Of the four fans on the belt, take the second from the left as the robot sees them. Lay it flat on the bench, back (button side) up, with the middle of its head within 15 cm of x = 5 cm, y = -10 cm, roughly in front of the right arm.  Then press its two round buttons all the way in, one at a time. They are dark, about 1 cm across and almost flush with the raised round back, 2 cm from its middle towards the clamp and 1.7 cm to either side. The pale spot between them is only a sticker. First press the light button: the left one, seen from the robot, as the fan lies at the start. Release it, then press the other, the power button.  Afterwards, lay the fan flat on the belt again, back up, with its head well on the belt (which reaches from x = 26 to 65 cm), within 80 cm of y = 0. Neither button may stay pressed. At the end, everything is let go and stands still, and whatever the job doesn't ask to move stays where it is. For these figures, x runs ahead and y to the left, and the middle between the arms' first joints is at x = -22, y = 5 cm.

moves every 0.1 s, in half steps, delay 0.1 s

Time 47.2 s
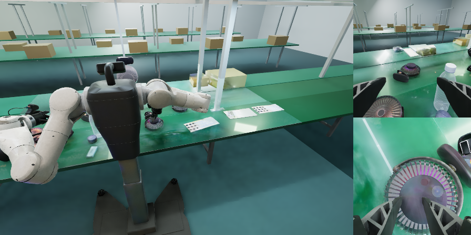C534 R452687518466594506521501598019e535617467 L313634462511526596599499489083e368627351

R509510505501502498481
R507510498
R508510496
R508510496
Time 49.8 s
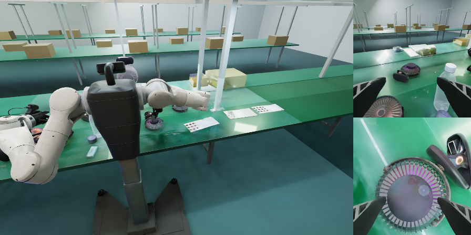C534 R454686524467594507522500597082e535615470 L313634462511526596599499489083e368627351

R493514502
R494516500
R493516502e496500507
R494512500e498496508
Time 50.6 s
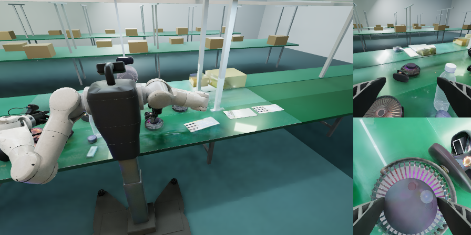C534 R453690524466594508523500597077e533617471 L313634462511526596599499489083e368627351

R500500500500498500460
R500500500500500500460
hold
hold
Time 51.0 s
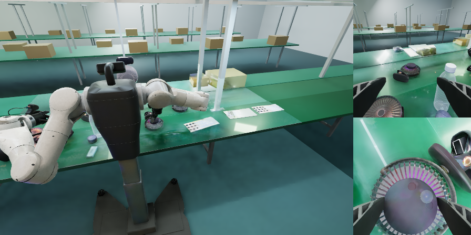C534 R452690524466594508522500598077e533616471 L313634462511526596599499489083e368627351

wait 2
R501490496
R502478494
R503478476
R506484460
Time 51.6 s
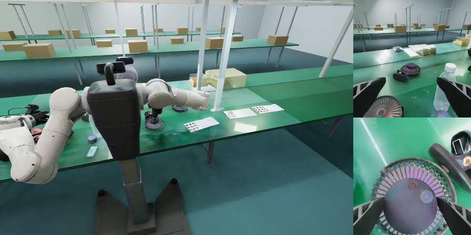C534 R453688522466594508523500597077e535615470 L313634462511526596599499489083e368627351

R504502466
R501510484
R499506496
hold
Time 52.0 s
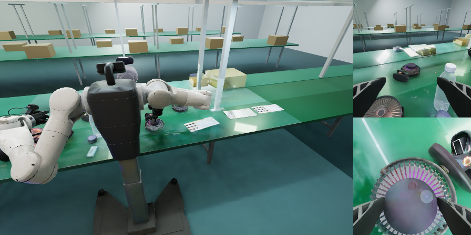C534 R454689517467594507522500597077e537613468 L313634462511526596599499489083e368627351

R497496503
R497494503
R497494503
R497496503
hold
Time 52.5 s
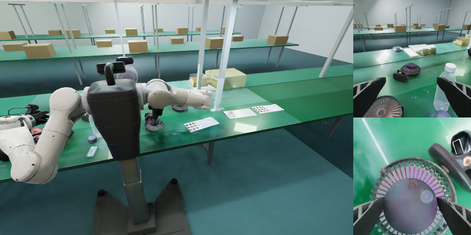C534 R454689517467594508522500597077e537613467 L313634462511526596599499489083e368627351

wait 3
R500502500
R500504500
R500506500
R501508498
R501508498
R501508498
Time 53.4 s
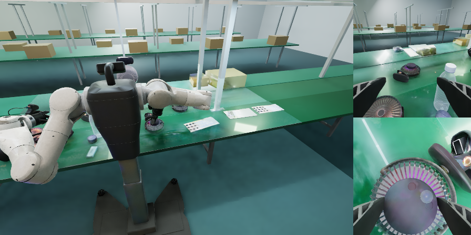C534 R454689518466594508522500598077e537613468 L313634462511526596599499489083e368627351

R501508498
R501508498e500492508
R501508498e499492510
R501508498
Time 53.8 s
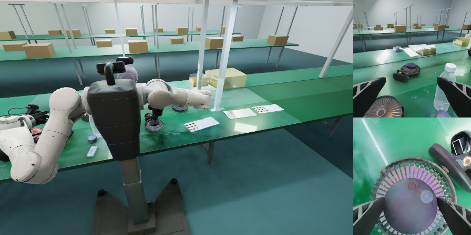C534 R454690518466594508522500598077e537612468 L313634462511526596599499489083e368627351

R500500500
hold
hold
hold
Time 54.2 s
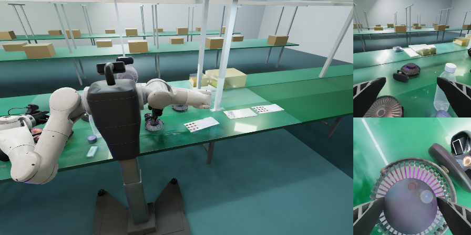C534 R454690518466594508522500598077e537612469 L313634462511526596599499489083e368627351

R501502498500500500514
R501500498500500500507
R501500498500500500506
hold
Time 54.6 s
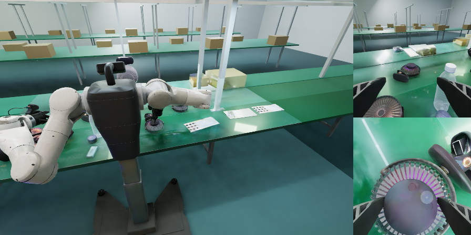C534 R454690518466594508522500598081e537612469 L313634462511526596599499489083e368627351

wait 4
R500480500
R500458500
R496460505
R494476505
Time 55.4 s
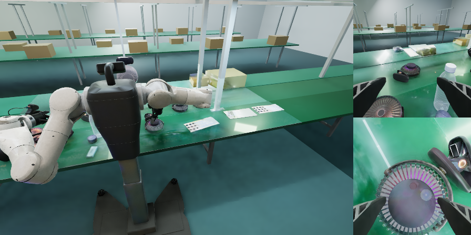C534 R454686517466594508522500598082e537610469 L313634462511526596599499489083e368627351

R486490506500500500460
R479496508500500500460
R476504509500500500460
R479510508498500499460
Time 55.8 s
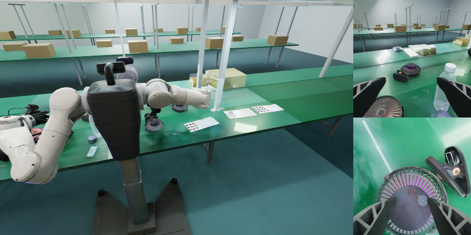C534 R451683519467594508522499598044e536612470 L313634462511526596599499489083e368627351

R486512506498500499462e488506517
R492510504500500500477e494496513
R499506504
hold
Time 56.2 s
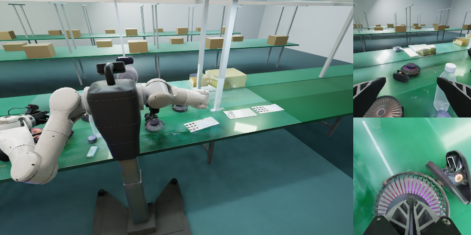C534 R448685520467594508522500598000e534614473 L313634462511526596599499489083e368627351

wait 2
R500504500
R500508500
R500512500
R499512497
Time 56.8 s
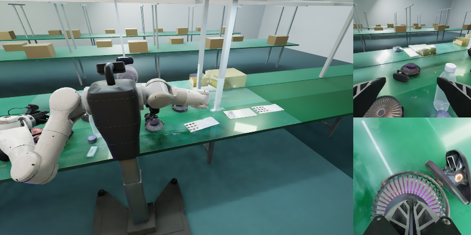C534 R448686520467594508522500598000e534614473 L313634462511526596599499489083e368627351

R499508497
R501506498
R501506498
R501506498
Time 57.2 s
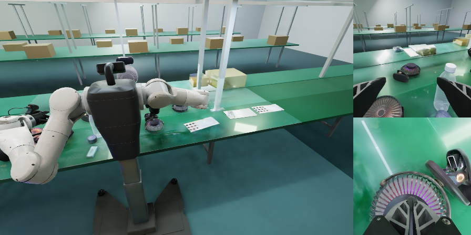C534 R448687520466594508522499598000e534614473 L313634462511526596599499489083e368627351

R501506498
R501506496
R501506496e501492504
R501506496e501492504
R503506497
R503506497
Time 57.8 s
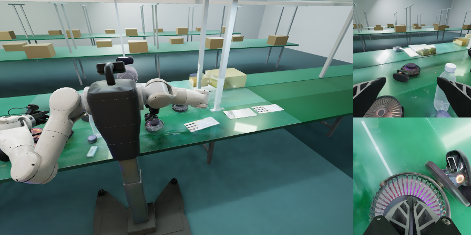C534 R448687520466594508522499598000e534613473 L313634462511526596599499489083e368627351

R503506497
R503506497
R503494497
R503480497
R515480505
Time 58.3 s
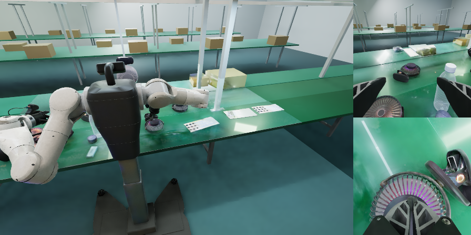C534 R448686520467594508522500598000e534613473 L313634462511526596599499489083e368627351

R527484515498500499500
R534498517
R534506519
R526510510
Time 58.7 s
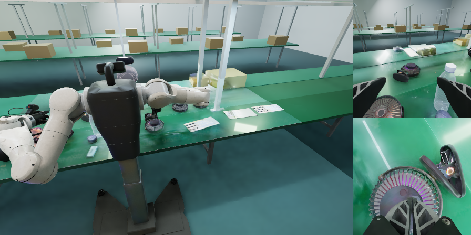C534 R453684522466594507522501598000e535609473 L313634462511526596599499489083e368627351

R515512505
R506508500
R503504499
hold
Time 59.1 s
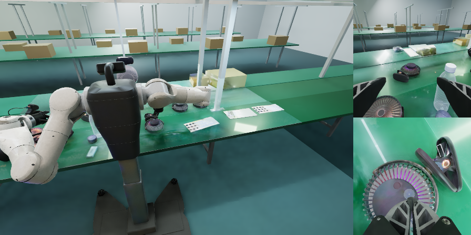C534 R456686524467594507522501598000e536608472 L313634462511526596599499489083e368627351

hold
R501504498
R501508498
R501512498
R500512500
R500508500
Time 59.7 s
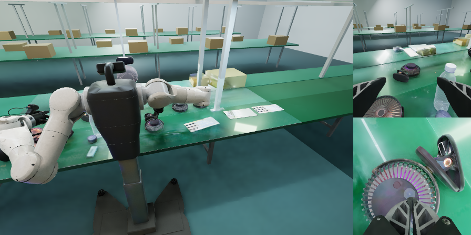C534 R456687523467594507522501598000e536609472 L313634462511526596599499489083e368627351

R501504498
R501504498
R501504498
R501504498
R501504498
R501504498
R501504498
R501506498
R501506498
R501504498
R501504498
R501492498
R501478498
R502478488500500500540
